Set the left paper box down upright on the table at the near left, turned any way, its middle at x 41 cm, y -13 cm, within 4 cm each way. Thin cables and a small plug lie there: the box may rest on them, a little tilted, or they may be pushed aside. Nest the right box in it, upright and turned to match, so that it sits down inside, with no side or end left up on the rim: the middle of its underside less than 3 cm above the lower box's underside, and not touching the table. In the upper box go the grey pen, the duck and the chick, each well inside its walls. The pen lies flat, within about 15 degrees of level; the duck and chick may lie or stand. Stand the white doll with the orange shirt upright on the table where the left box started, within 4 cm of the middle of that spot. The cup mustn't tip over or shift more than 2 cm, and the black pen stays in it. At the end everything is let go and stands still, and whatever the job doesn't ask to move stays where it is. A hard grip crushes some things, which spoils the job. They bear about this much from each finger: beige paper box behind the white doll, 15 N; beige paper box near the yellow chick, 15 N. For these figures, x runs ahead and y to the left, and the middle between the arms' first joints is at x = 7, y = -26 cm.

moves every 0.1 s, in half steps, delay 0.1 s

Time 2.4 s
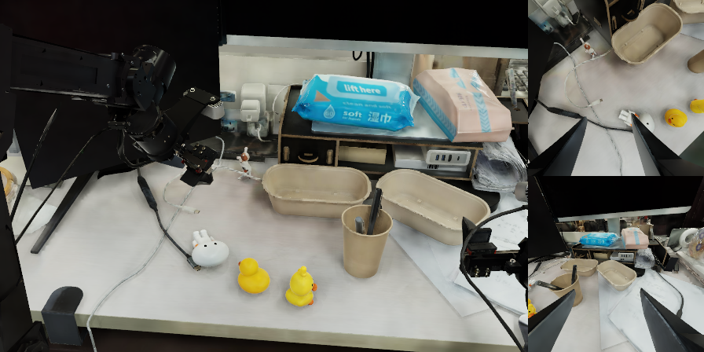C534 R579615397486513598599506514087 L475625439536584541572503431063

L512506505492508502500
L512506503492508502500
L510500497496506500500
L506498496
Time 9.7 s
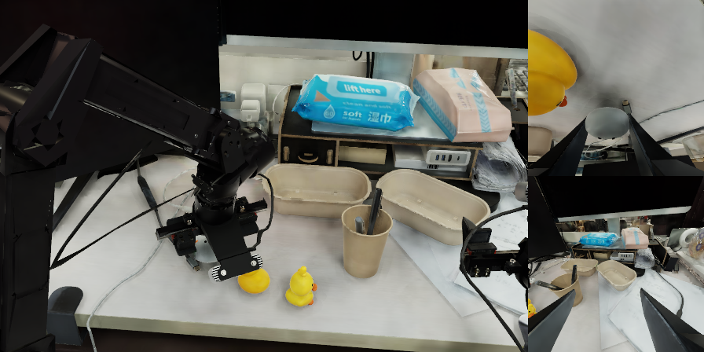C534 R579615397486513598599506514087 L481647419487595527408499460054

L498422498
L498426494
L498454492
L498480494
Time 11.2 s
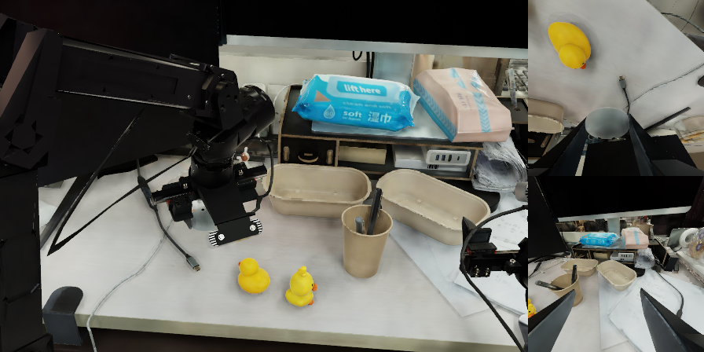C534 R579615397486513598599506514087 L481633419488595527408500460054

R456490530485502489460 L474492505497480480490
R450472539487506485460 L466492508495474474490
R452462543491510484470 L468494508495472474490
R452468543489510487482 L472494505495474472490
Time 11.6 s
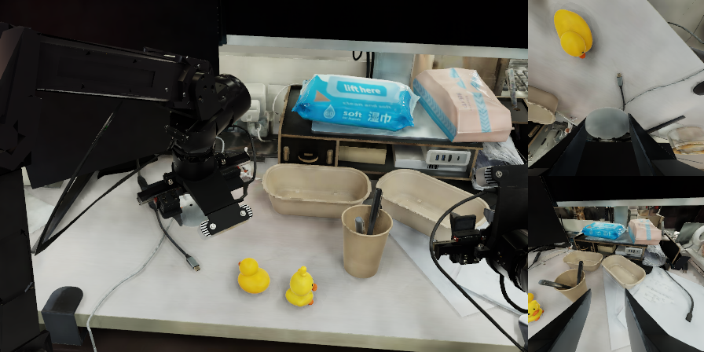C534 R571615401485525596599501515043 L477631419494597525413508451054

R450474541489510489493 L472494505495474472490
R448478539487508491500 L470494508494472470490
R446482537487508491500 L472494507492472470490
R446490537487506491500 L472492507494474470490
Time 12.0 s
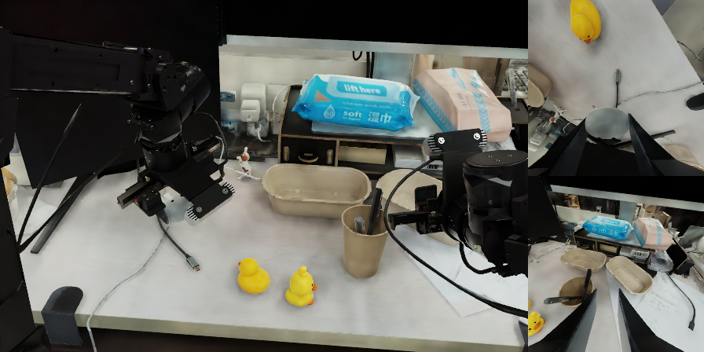C534 R559611409492537593599492512025 L470629421508597521427520434054

R446498535485506489500 L474492507494474470490
R446502535485506491500 L472492507494474470490
R446504535487506491500 L474494507494474470490
R446508535487506491500 L474492507494474470490
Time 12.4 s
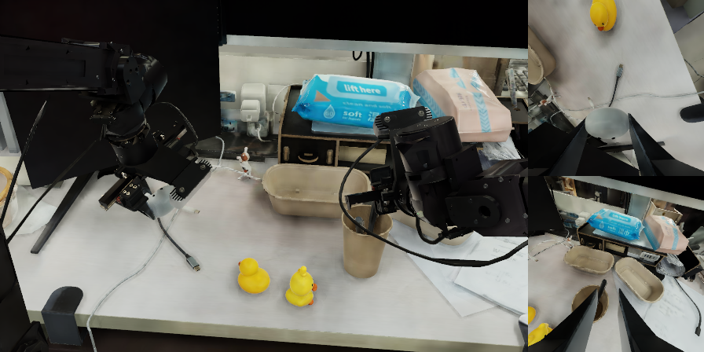C534 R547612417496546589598486512025 L464627422521596521445529422054

R446510535487506491500 L474492507494474470490
R448512535488506493500 L474490507494474470490
R448514535488504493500 L474490507494474470490
R448516535490504493500 L474490509494474468490
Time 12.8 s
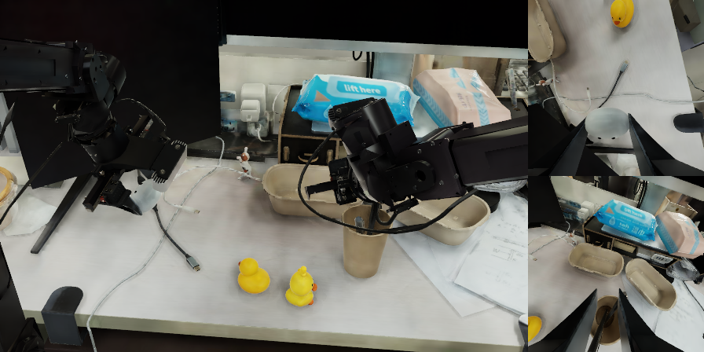C534 R536614424501554584597481512025 L458625423533592522465534413054

R450516535490504493500 L474490509494474468490
R452516533492504492500 L476490509494474468490
R454514532492504494500 L476490507494474468490
R458514530492504494500 L476488507496474468490
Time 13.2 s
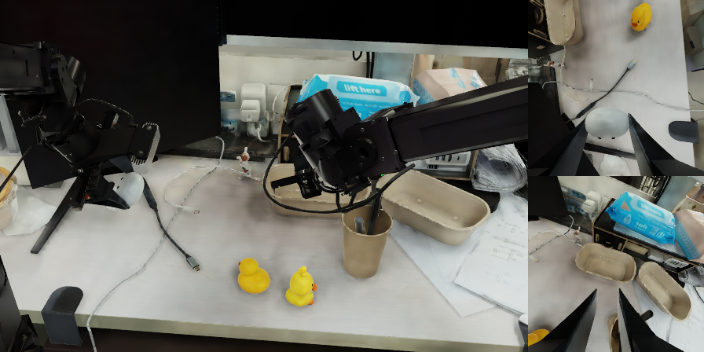C534 R525618430504559580597477513025 L451623425544586526487534407054

R462512530494502494500 L474488509496474468490
R463512528494502496500 L475486511496474468490
R463512526494502496500 L475486511496474468490
R467510524494502496500 L476490509494474466490
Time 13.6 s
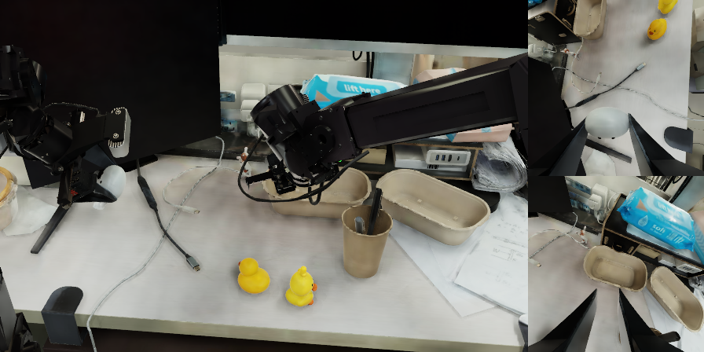C534 R518621436506563578596475513025 L446621426552580532507533406054

R467510520 L474490509494474466490
R471510520496500498500 L474490509494474468490
R471510518 L474488509496476468490
R473508517496500498500 L476490509496476468490
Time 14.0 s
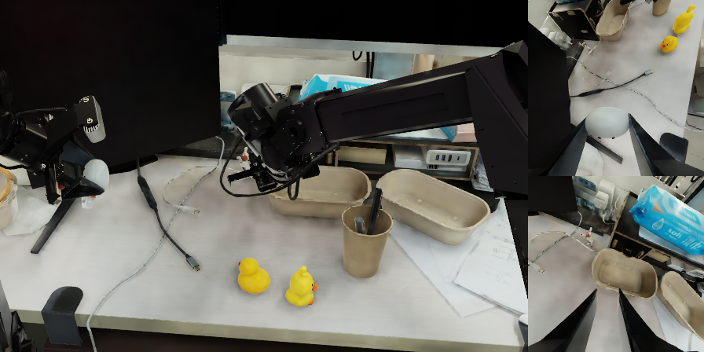C534 R511625441507565576595474514025 L439619428559570540531525409054

R473506517 L478490509496478470490
R477506515496500500500 L480490509497480472490
R479506513 L480490509499480472490
R479506513496500500500 L480490509499480474490
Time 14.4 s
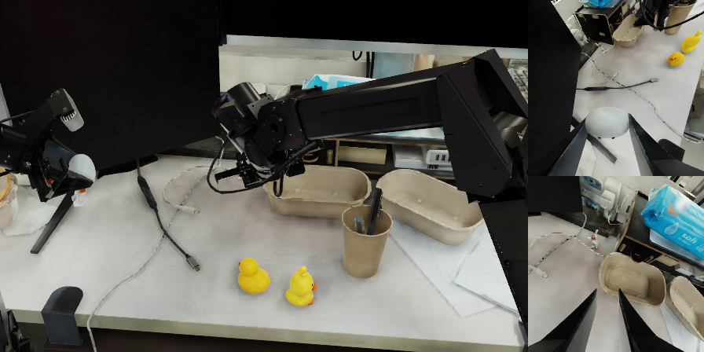C534 R506627445507566574595473514025 L434617429562562547548517414054

R481504513 L482490509499484476490
R488502507 L490492507499490482490
R492502504 L494494504499492484490
R490500507 L494494504499492484490
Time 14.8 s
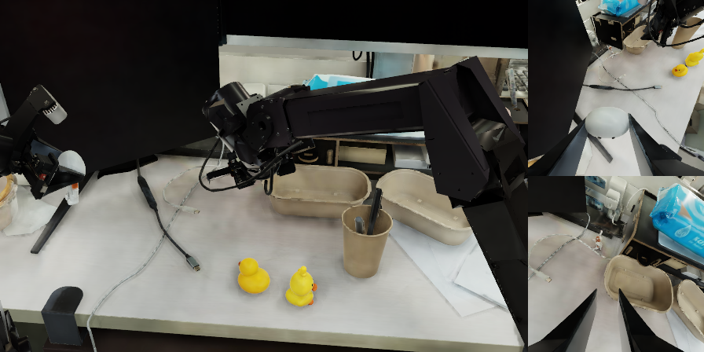C534 R503628447508568573595473515025 L430616430563557552558510419054

R488500507498500500500 L490494505501490484490
R488502507 L490494507501490484490
R490504507 L490494507501490484490
R492502506 L492492506501492486490
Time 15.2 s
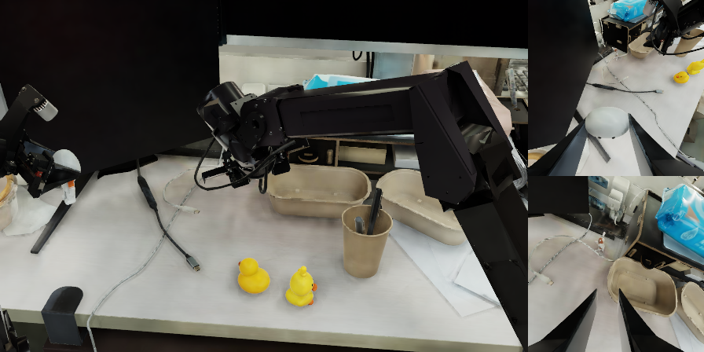C534 R501629449508568573595473515025 L428616431563553556564504424054

R496498502 L496494502501496490490
R498496500 L502494502502500494490
R500494500 L504496502504502494490
R500494500 L504496502504502494490
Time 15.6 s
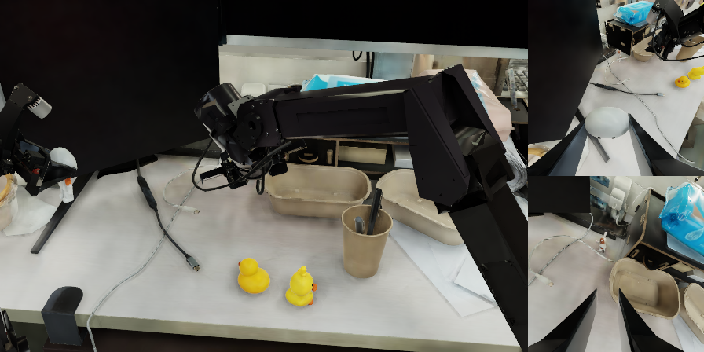C534 R500630449508568573595473516025 L427615431563552558567502426054

R500496500 L504496502504502496490
R500496500
hold
hold
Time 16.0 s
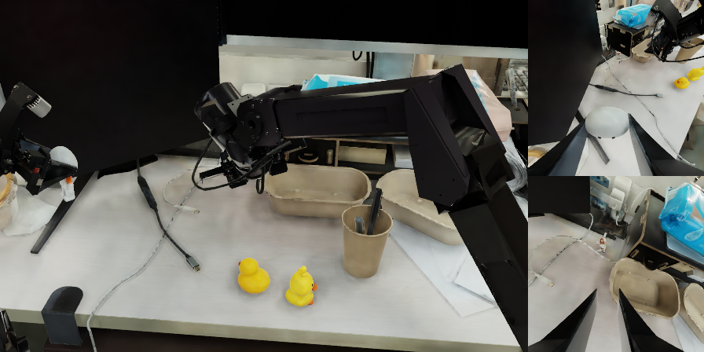C534 R500630449508568573595473515025 L427615432564550558567502425054

hold
hold
hold
R506522508
R511546515500498498500
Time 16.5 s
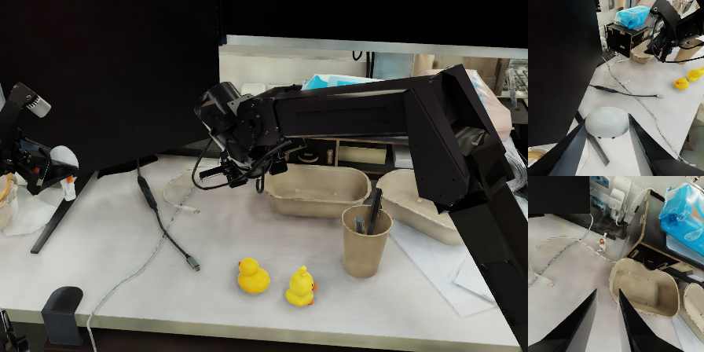C534 R500630449508568573595473515025 L427615432564550558566502425054

R515562519
R515562523
R511546519
R507534516
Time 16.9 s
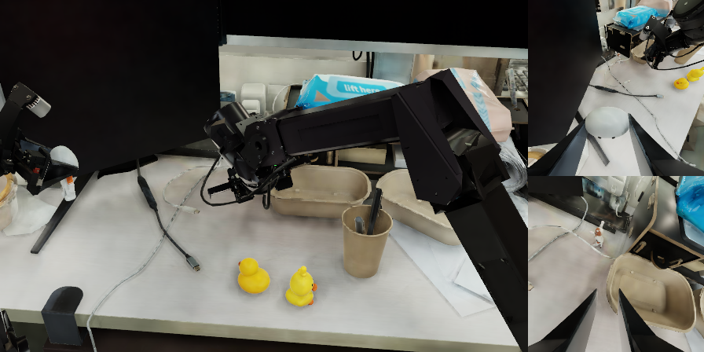C534 R503640452508569572595473515025 L427615432564550558566502425054

R500520508
R500510504
R502506502500498500482
R502506502500498500482
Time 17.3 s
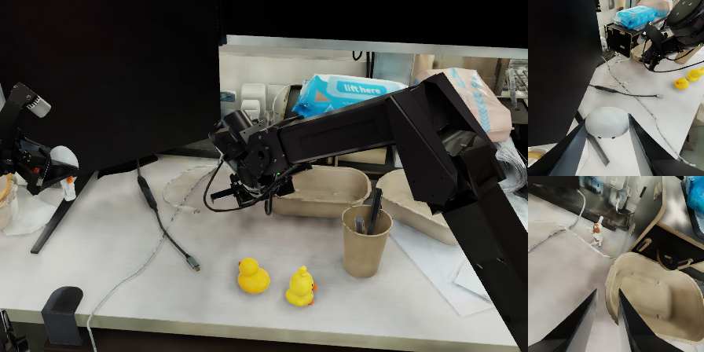C534 R503643454508568573595473516021 L427615432564550558566502425054

R502504502500498500490
hold
R491502484
R482500467
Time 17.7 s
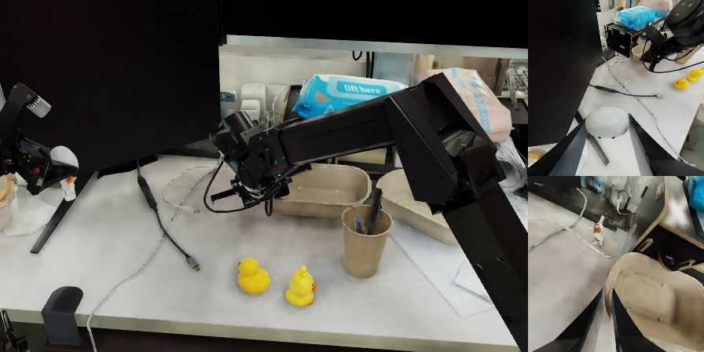C534 R503643454507568573595473516008 L427615432564550558566502425054

R471494447
R465486438
R469466446
R480446457
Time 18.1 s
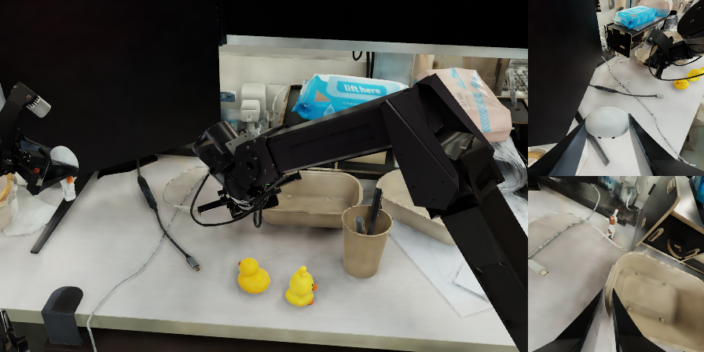C534 R497643445506569572594473519008 L427615432564550558566502425054

R493420476
R497404486
R504432494
R506468498
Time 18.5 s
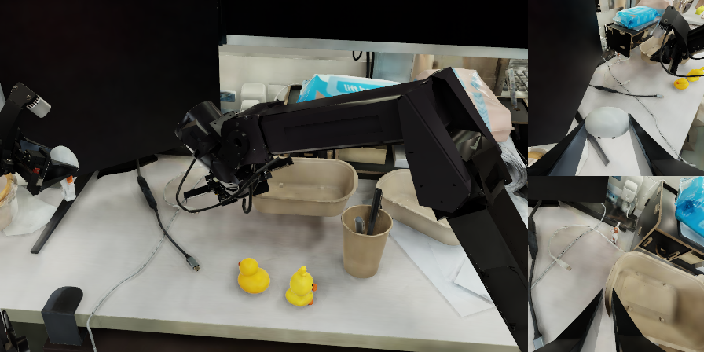C534 R494633440505569572595474518008 L427615432564550558566502425054

R506494498
R504494500
R504494502
R504494502
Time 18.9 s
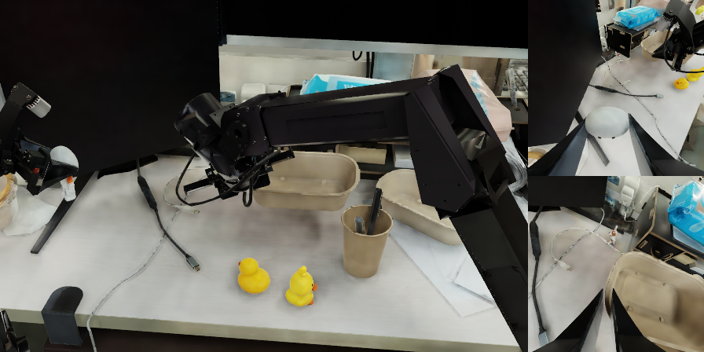C534 R495629440506569572595473518008 L427615432564550558566502425054

R502494502
R502496500
hold
hold
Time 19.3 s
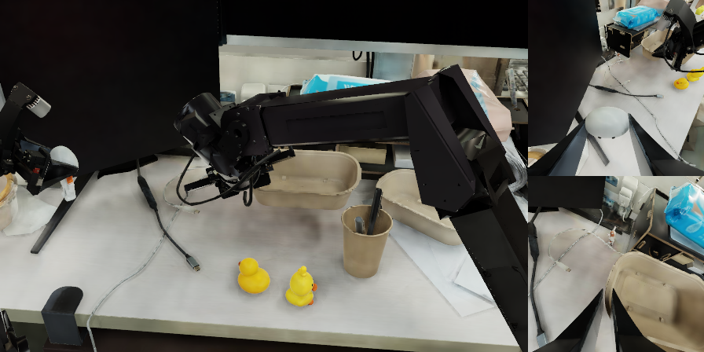C534 R495629440507568573595473517008 L427615432564550558566502425054

hold
R477496485500492502500
R454494468502484502500
R436496457502478504500
R430498458500476504500
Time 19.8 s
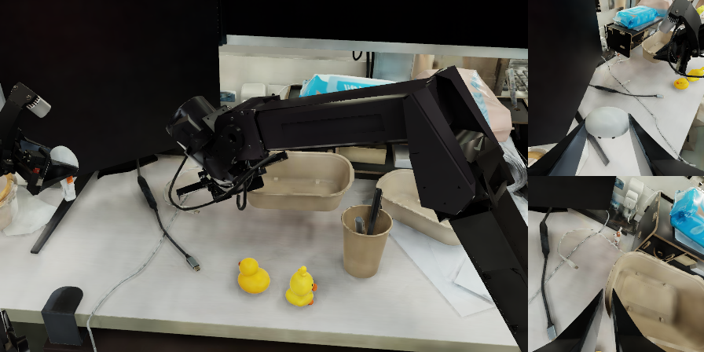C534 R490628436503568573594473521008 L427615432564550558566502425054

R434504463498478504500
R436508465498480502500
R438514465496482502500
R440516465494482500500
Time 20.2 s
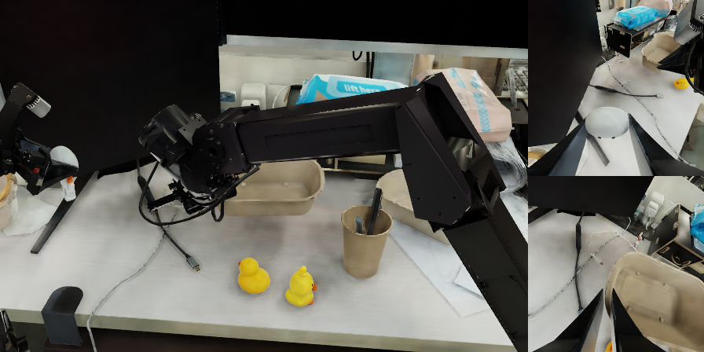C534 R479628429493567574591474532008 L427615432564550558566502425054

R446514467494484500500
R450514469492486500500
R454516468492488498500
R458514470492490498500
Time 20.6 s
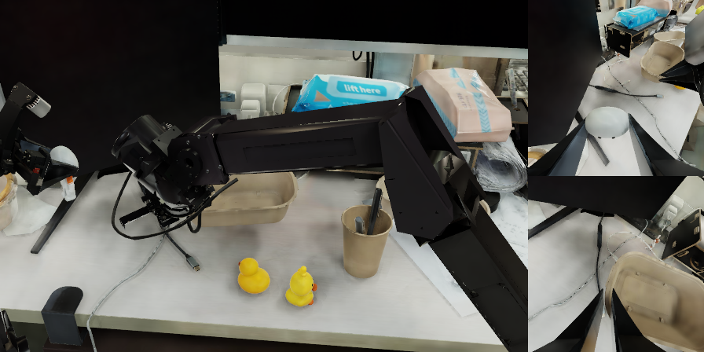C534 R469629424486569571588476540008 L427615432564550558566502425054

R462514470492492498500
R464516472490492501500
R467518474490494501500
R471520476490494499500
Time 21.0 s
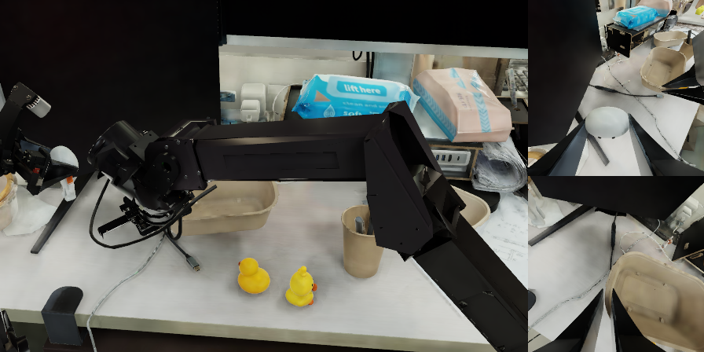C534 R462629419483571568586477545008 L427615432564550558566502425054

R483530483492496498500
R491538490494496498500
R496540498
R496540500
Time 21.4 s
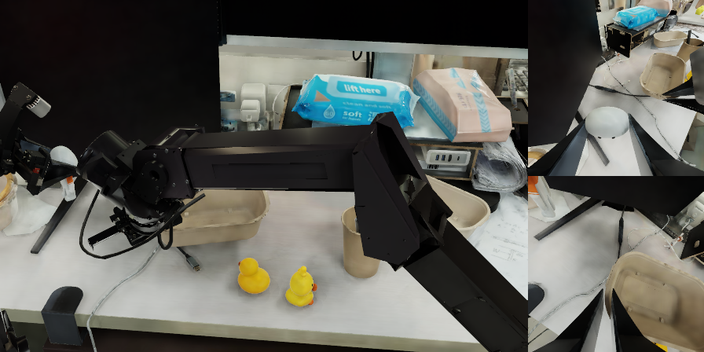C534 R459633416483573566585478547008 L427615432564550558566502425054

R496528500
R496524500
R496524500
R496526500
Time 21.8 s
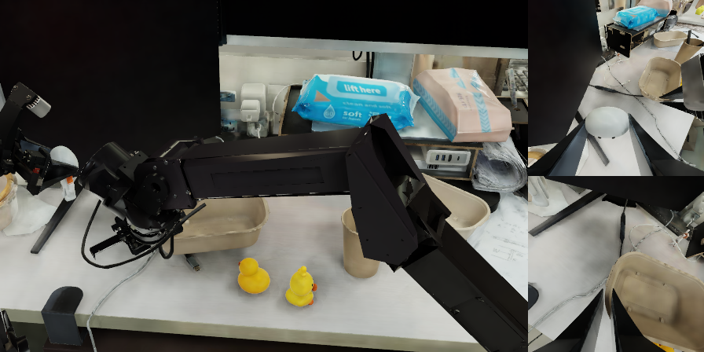C534 R459636417483573566586478547008 L427615432564550558566502425054

R496526500
R498528498
R498524498
R496518498498498500514
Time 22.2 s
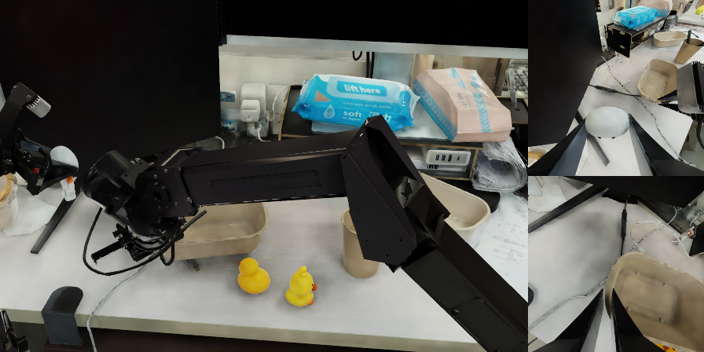C534 R459640417483573566586478547008 L427615432564550558566502425054

R496514500498498502514
R498514500498498500510
R498512498
R498508498
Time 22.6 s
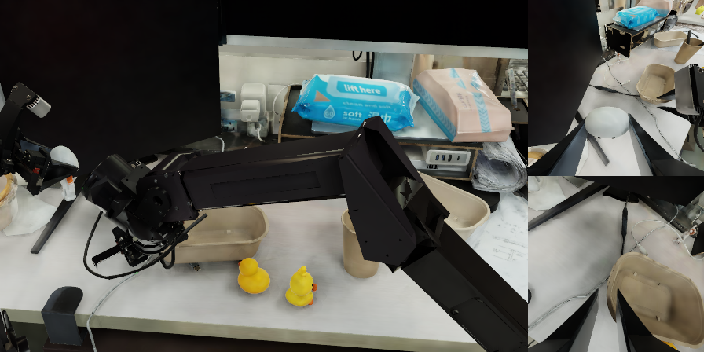C534 R459641417483573566586478547021 L427615432564550558566502425054

R498510500
R498508498
R498506500
hold
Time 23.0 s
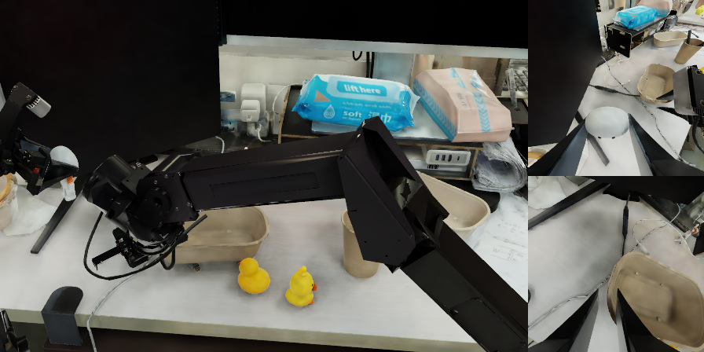C534 R459641417482573566585478547021 L427615432564550558566502425054

hold
hold
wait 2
R499478490
R501460478
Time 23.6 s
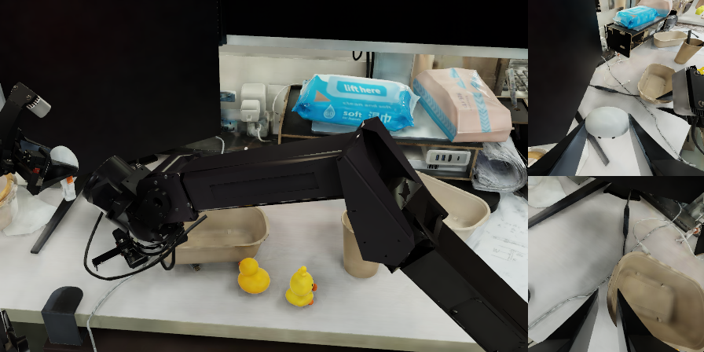C534 R459642417482574565585478547021 L427615432564550558566502425054

R511448471
R521438471504500504500
R541438476506500504500
R555444477508500504500
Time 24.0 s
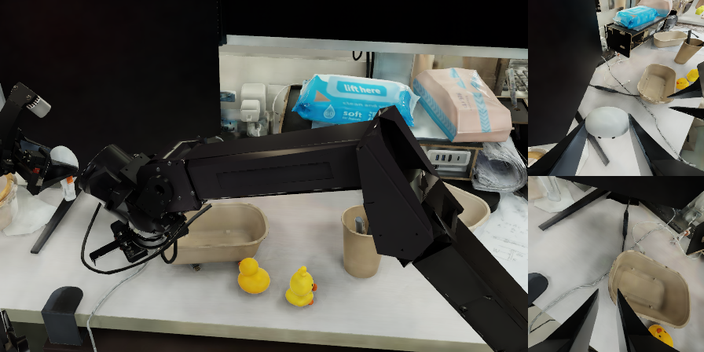C534 R461634411481574565584479549021 L427615432564550558566502425054

R541454484508500504500
R541454484508500504500 L524500509500496498490
R549456479508498504500 L551500519500492498490
R561452479508498502500 L565496527500490500490
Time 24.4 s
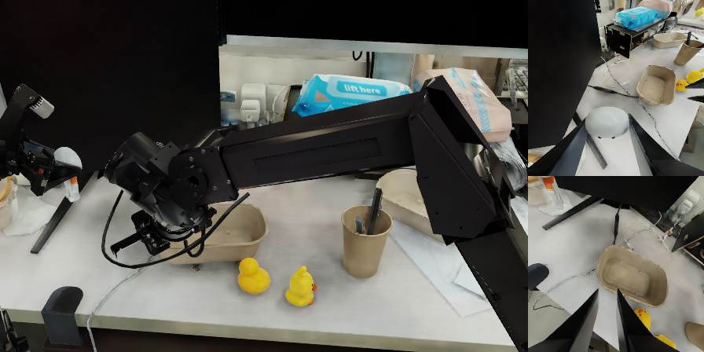C534 R469628408479572566585479549021 L428615432565549558567501426054

R559450481508498504500 L560496533500486502490
R561456483508498502500 L556498533500484502490
R563460483506498502500 L556500535500484502490
R565464485506498500500 L558498535502484502490
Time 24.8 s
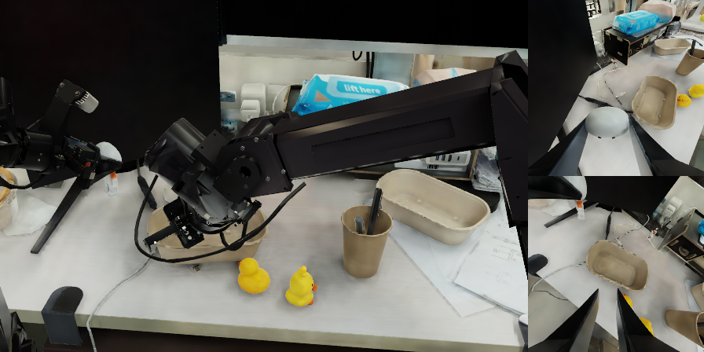C534 R481619403477569568584478551021 L444616436563549561570499428054

R567466488 L558498535502484502490
R570472490504498500500 L556498535502486502490
R572474490504496500500 L556498535504486502490
R572478492 L556504535502486502490
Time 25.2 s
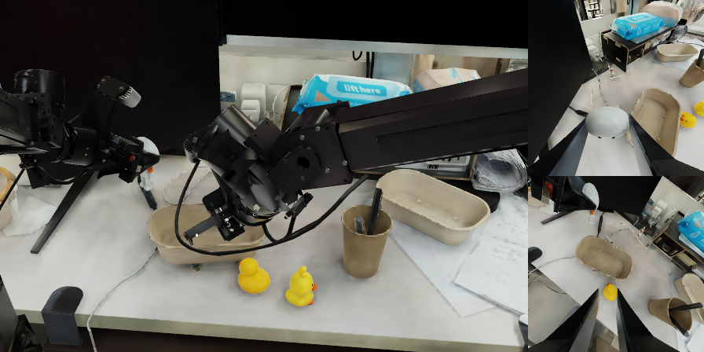C534 R492614401476568569583477551021 L456616440560549563572499431054

R570482494502496498500 L556504535502486502490
R572486498502496498500 L556504535504486500490
R572490500502494498500 L558502535506486500490
R572494504500494498500 L558502533506486502490
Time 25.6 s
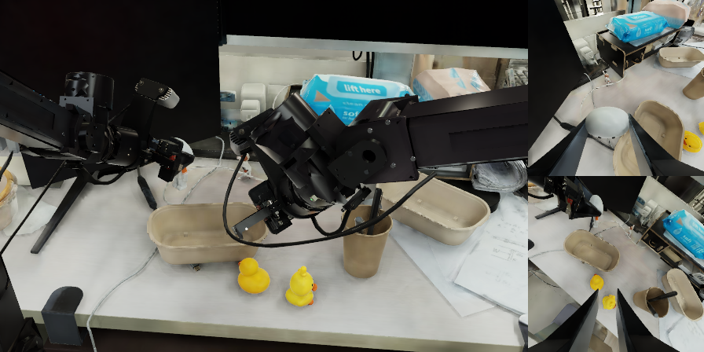C534 R508610400474567570582476553021 L470619445558550565575498434054

R571498508500494498500 L558502533506486502490
R569502510500494496500 L558504531506488502490
R569504512500492496500 L560504529506488500490
R567508519498492496500 L559504527506488500490
